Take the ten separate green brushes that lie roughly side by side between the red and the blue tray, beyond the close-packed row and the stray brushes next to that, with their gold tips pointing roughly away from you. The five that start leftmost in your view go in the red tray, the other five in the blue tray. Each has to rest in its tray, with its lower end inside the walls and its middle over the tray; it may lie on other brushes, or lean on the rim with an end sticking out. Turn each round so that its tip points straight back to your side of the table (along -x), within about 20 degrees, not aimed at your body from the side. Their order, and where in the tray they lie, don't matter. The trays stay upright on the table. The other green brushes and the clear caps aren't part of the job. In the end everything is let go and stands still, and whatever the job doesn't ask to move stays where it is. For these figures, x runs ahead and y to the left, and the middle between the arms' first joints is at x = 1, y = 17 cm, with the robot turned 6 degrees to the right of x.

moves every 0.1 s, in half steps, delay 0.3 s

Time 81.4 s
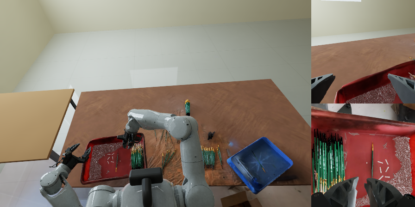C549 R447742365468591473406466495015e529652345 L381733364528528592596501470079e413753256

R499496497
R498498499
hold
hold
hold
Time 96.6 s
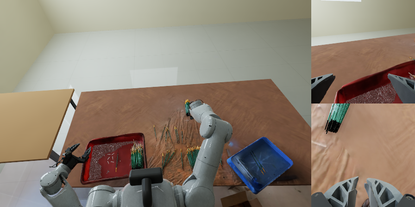C549 R563761434522589541593468519015e559657345 L381733364528528592596501470079e413753256

R277562452487502527500e447552528
R305552439484502524500e454548522
R331542436483502521500e459542516
R369530440485504517500e468536511
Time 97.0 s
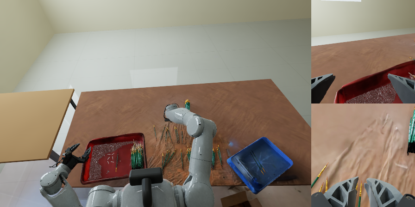C549 R517773428506593535597487518015e548667352 L381733364528528592596501470079e413753256

R403522452490502513500e477526507
R443512471494500508500e487516505
R477506487e495508502
R495502497
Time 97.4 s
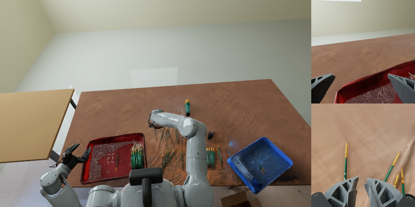C549 R494779418496596527599499517015e543672354 L381733364528528592596501470079e413753256

hold
hold
hold
R497510505
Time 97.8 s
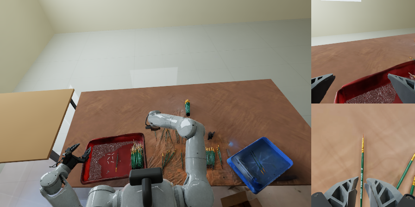C549 R492779417495596526599500517015e542674354 L381733364528528592596501470079e413753256

R496520514
R496518509
R498520504
R500524504
R501524503
R500518500
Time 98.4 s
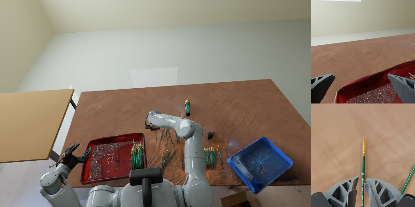C549 R491782419495596526599501517015e540677355 L381733364528528592596501470079e413753256

R500512500
R502510501
R502506501
R500506500
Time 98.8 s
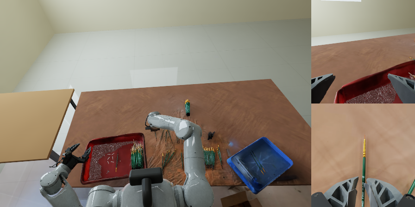C549 R491786419495596526599501517015e539679355 L381733364528528592596501470079e413753256

R500504500500500500485
R500502500500500500485
R503502499498500499494
hold
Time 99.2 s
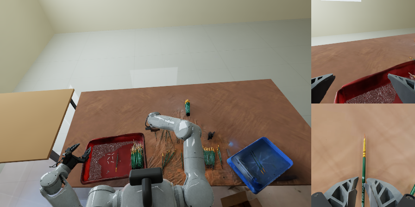C549 R491786419495596526599501517005e539680355 L381733364528528592596501470079e413753256

hold
hold
R501476498
R501448498
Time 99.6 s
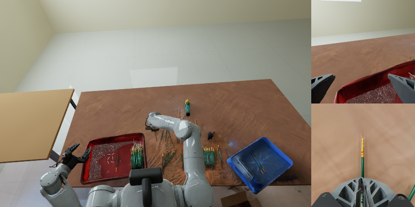C549 R491786419495597526599501517004e539679355 L381733364528528592596501470079e413753256

R492428498502484501497
R484424497504466502497
R475426484502460501497
R469426477502462501497
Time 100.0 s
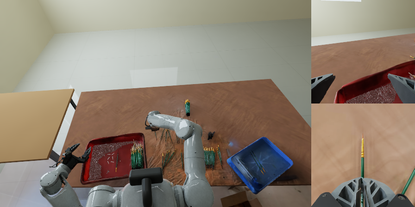C549 R490778417494597524597500525004e540674354 L381733364528528592596501470079e413753256

R459426470502460501497
R456426466502460501497
R474452481501478503497
R490478498501494503497
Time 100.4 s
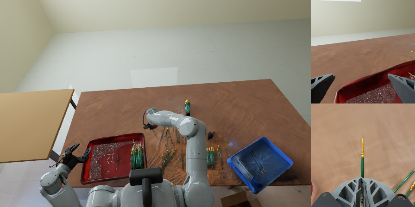C549 R485767413488597522587500549004e543666352 L381733364528528592596501470079e413753256

R501494503
R499496502
hold
hold
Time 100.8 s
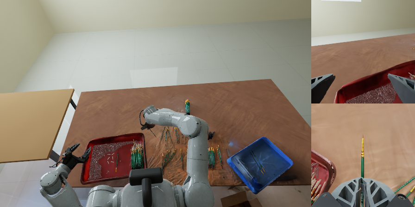C549 R482761410485597521582500557004e543662351 L381733364528528592596501470079e413753256

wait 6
R492496498503496499497e496498498
R470490493507486499497e487492498
R440482483513472500497e474484494
R406474469518458500497e462478491
R387468453521446499497e452474488
R372466433522436500497e446470483
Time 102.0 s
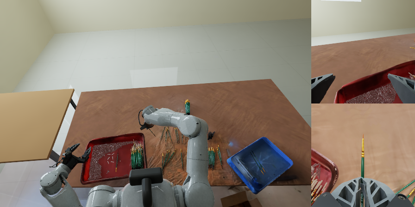C549 R476759409483595525576497564004e541660350 L381733364528528592596501470079e413753256

R369470412523430498497e441468479
R372478393522426495497e439470475
R382486375521422492497e438472473
R401496367519422489497e441474470
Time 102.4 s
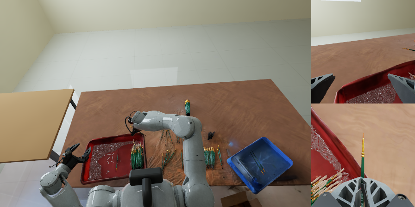C549 R452752398472591530542483589004e531655347 L381733364528528592596501470079e413753256

R424506367515426487497e444476469
R445514377513434486497e452480471
R466518393510446487497e459486474
R479516417507460490497e470490479
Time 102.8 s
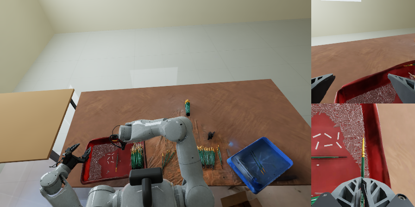C549 R432750373462589524489470595004e521650342 L381733364528528592596501470079e413753256

R491512449505476494497e482494487
R497506479502490496497e492498494
R499504493
R499502497
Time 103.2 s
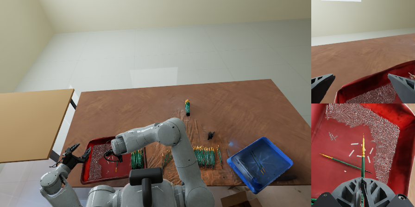C549 R427753357462591519460466585004e514648338 L381733364528528592596501470079e413753256

hold
hold
R499512497500482500497
R499524497500466500497
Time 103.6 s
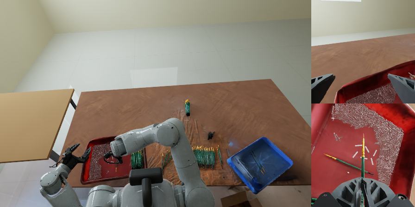C549 R427753356463591518459466585004e514648338 L381733364528528592596501470079e413753256

R506534501500462500497
R504534500500462500497e506526520
R504534500498462499497e505530522
R502532501498464499497
R504534502498464499497
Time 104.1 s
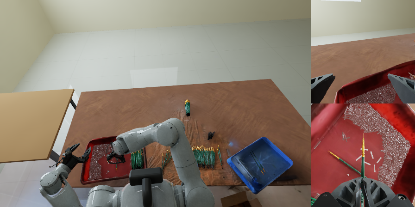C549 R426758355459591508437465569004e513650339 L381733364528528592596501470079e413753256

R503534499498462499497
R504534502499462497497e499540521
R502534501501462498497e500544522
R497532496497462501497
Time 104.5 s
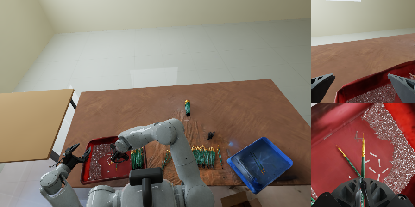C549 R427765355459591494418466546004e513657343 L381733364528528592596501470079e413753256

R502532496497462501497
R503534499498462499497
R503536499498462499497
R500534500500462500497
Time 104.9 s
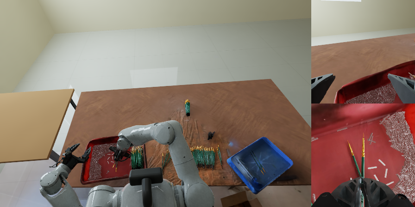C549 R426769355461591484409465523004e511663345 L381733364528528592596501470079e413753256

R503534499500462500497
R501534498498478499497e492544507
R500534500e498536508
R498532495
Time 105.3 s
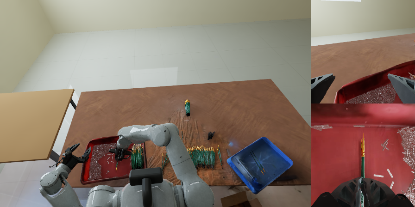C549 R427775355468591473406465496004e508670346 L381733364528528592596501470079e413753256

R499532497
R502524496
R501516498
R500508500500500500514
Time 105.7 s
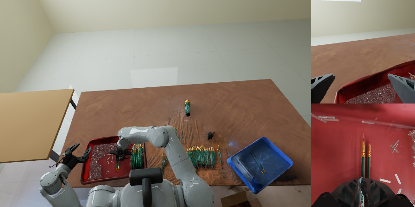C549 R427781355469591472406466494004e507676347 L381733364528528592596501470079e413753256

R501506498500500500513
R501502498500500500510
R501502498
hold
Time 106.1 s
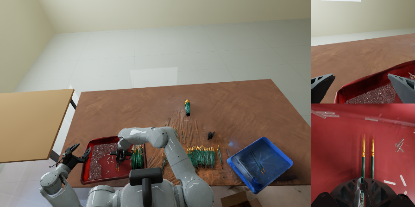C549 R427783355469591472406466494014e506678347 L381733364528528592596501470079e413753256

hold
R501474498
R501446498
R507426508
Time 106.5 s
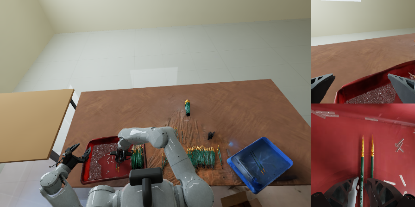C549 R427783354469591472406466494015e507675347 L381733364528528592596501470079e413753256

R516424512
R529426518
R539426521
R550424526
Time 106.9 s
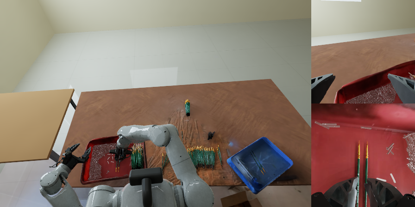C549 R430770355469591472406466494015e511668347 L381733364528528592596501470079e413753256

R553424527
R555424528
R556426527
R556424527
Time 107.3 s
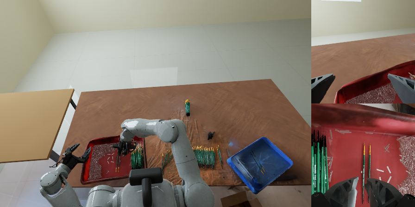C549 R438758359469591472406466494015e519659346 L381733364528528592596501470079e413753256

R555424528
R533452520e542484496
R509482509e521500503
R497498496
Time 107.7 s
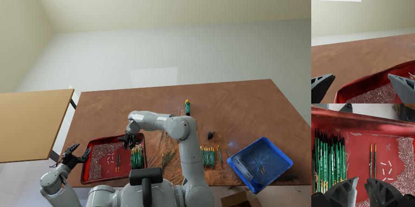C549 R450744364469591472406466494015e529651345 L381733364528528592596501470079e413753256

hold
hold
hold
R510508511503502499500e504500502
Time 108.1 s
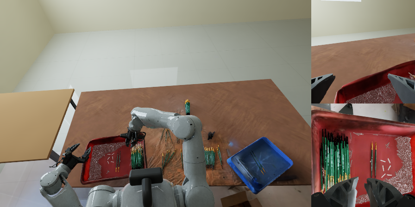C549 R451741365469591472406466494015e533650345 L381733364528528592596501470079e413753256

R535526543508508497500e512504503
R573548585514516493500e523508507
R616570619519520487500e533512509
R656584634523522484500e540516510
R689590634525522481500e546518511
R718590619522518477500e549520508
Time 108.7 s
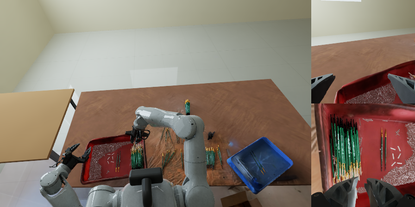C549 R468752384472595487404472499015e538652346 L381733364528528592596501470079e413753256

R732586594518514475500e549520508
R736578567515512474500e549520503
R719566537509508476500e546518502
R688552514505504480500e538514500
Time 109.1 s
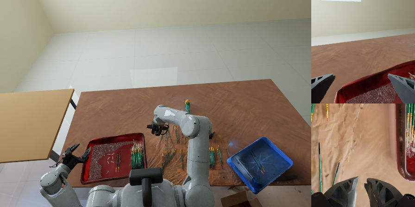C549 R504767405484599503401484505015e546655347 L381733364528528592596501470079e413753256

R648538501503502484500e529510500
R590520496501502489500e518506500
R537508497e507504499
R507502499
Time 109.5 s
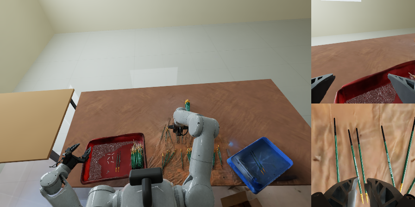C549 R542778410499600509400498507015e553658348 L381733364528528592596501470079e413753256

hold
hold
hold
R502510501
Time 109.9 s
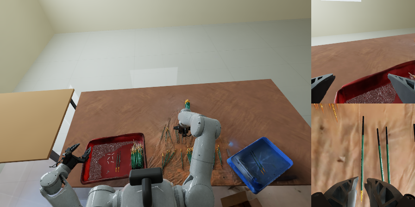C549 R547779409501600509400500508015e554659348 L381733364528528592596501470079e413753256

R502522501
R501528498
R500528500
R500522500
R497518501
R496510500
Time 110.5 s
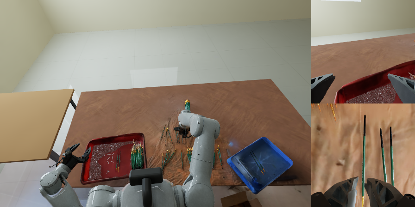C549 R547784409501600508400500508015e554661349 L381733364528528592596501470079e413753256

R496508500
R496504503
R496504503
R496502503500498500485
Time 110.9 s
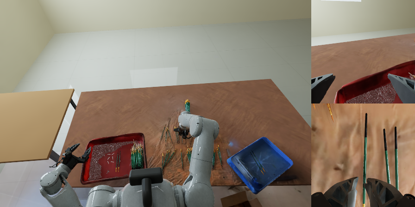C549 R547786409501600508400500508015e554663350 L381733364528528592596501470079e413753256

R496500500500498500485
R496500498500500500494
hold
hold
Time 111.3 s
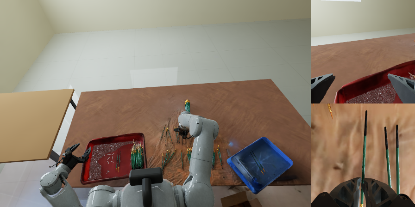C549 R547787409501600509400501508004e554663350 L381733364528528592596501470079e413753256

hold
R498472499
R498444499
R510426502502516501497
R523424498502534501497
R538426489501540498497
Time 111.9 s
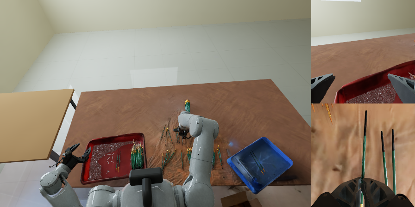C549 R546780408501600508400500510004e554659348 L381733364528528592596501470079e413753256

R544424486503540499497
R553424481503540499497
R561424478503540499497
R564426477503540499497
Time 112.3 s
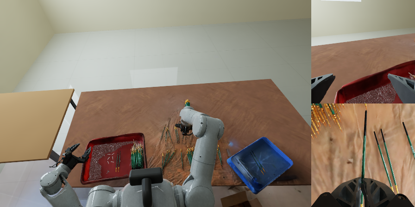C549 R553766405503600507407500537004e557649341 L381733364528528592596501470079e413753256

R562426476503542499497
R560424475501542498497
R562424476503540499497
R541454488503524499497
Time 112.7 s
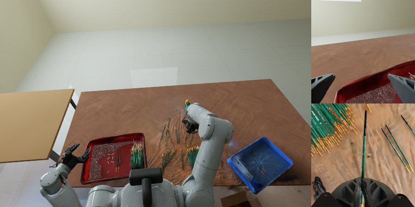C549 R563754400505600506419500559004e560641334 L381733364528528592596501470079e413753256

R517482497502508501497
R502498501
R504498502
R504498502
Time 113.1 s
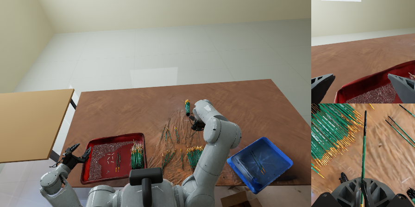C549 R570745397506600506431500572004e562636328 L381733364528528592596501470079e413753256

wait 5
R514500504502508501497e504502500
R549504510507528503497e523508498
R601510515514554507497e546520495
R657520506517578510497e566530491
R702534485517598510497e579542487
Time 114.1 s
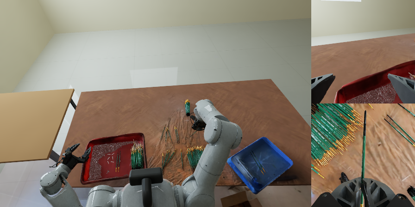C549 R573745399505600508437497578004e565637327 L381733364528528592596501470079e413753256

R737550448514612507497e589552480
R750564402509618504497e591560472
R744574359505618504497e586564468
R719580327499612502497e577566463
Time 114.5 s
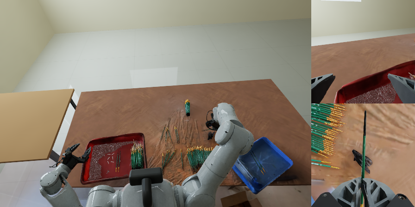C549 R611750397507598518499482598004e578644324 L381733364528528592596501470079e413753256

R679578313494600499497e566562463
R635568323492584498497e552556465
R592554353492562498497e538544471
R550532409494536499497e521528483
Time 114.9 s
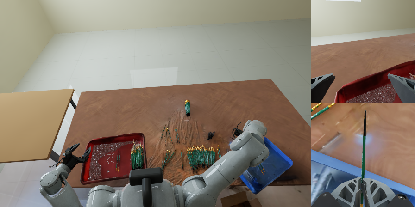C549 R658766362518598508575481563004e594657317 L381733364528528592596501470079e413753256

R520512463496514498497e507512494
R506502492
hold
hold
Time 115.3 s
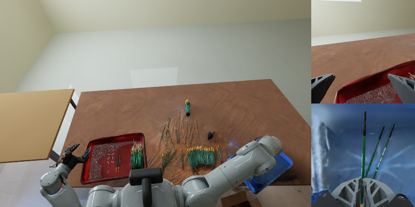C549 R667772346519598501588483545004e599662313 L381733364528528592596501470079e413753256

hold
R498512499500516500497
R499522497500534500497
R497530501499540502497
R499530502499540502497
R499530502502522501497
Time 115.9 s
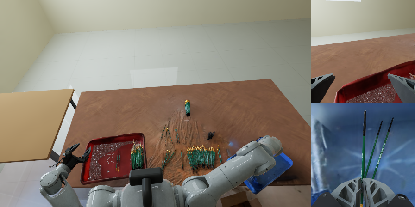C549 R667774345520598498592482534004e600664314 L381733364528528592596501470079e413753256

R500530500
R498530499
R499530502
R500522500
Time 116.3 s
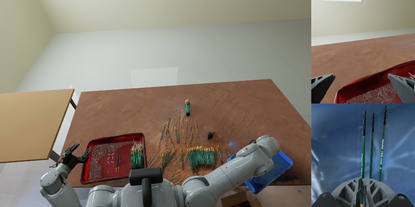C549 R667779345519598495597482518004e602670314 L381733364528528592596501470079e413753256

R500514500
R500506500500500500514
R500502500500500500513
R500500500500500500510
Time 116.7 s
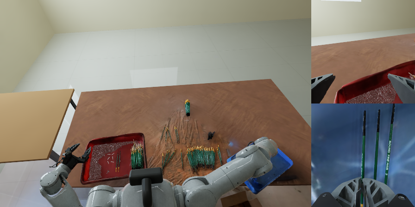C549 R667784346518598495597483517004e602673314 L381733364528528592596501470079e413753256

hold
hold
hold
R500472500
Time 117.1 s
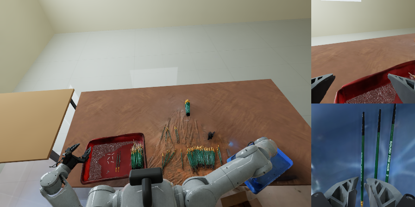C549 R667784346518598495597483517015e602673314 L381733364528528592596501470079e413753256

R500444500
R491426509
R482426514
R469426519
R460426523
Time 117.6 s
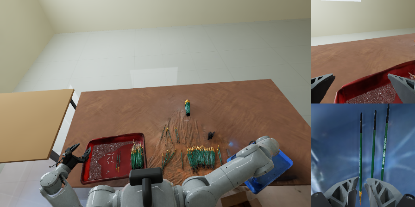C549 R666774346519598494597483518015e600665314 L381733364528528592596501470079e413753256

R450426527
R442426528
R442426528
R442426528
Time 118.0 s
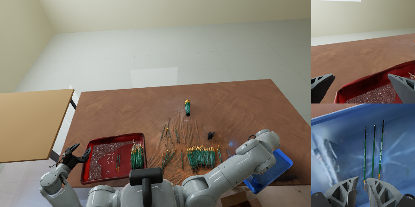C549 R659762349519598494597483517015e595655314 L381733364528528592596501470079e413753256

R442426528
R441426527
R465454519
R487484509
